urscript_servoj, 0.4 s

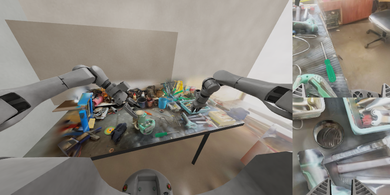R joints -12 -62 -69 -77 110 -67 -41, 407 -443 160, 40 -15 -91, -5 -99 14, 29. L joints 21 63 56 -105 -36 31 -77, 238 74 288, -7 -69 -72, -99 10 0, 105. Base. Camera -228 27 631, 89 -2 -45, -2 -100 1
servoj([-0.2045, -1.0842, -1.2023, -1.3365, 1.9225, -1.1626, -0.7141]) # right
rq_move(193) # right
servoj([0.3602, 1.1013, 0.9765, -1.8358, -0.6215, 0.5477, -1.3376]) # left
rq_move(31) # left
set_base([0.000, 0.000, 0.0000])

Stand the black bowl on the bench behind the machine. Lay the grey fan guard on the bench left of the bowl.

rq_move(192) # right
set_base([0.017, 0.010, -0.0074])
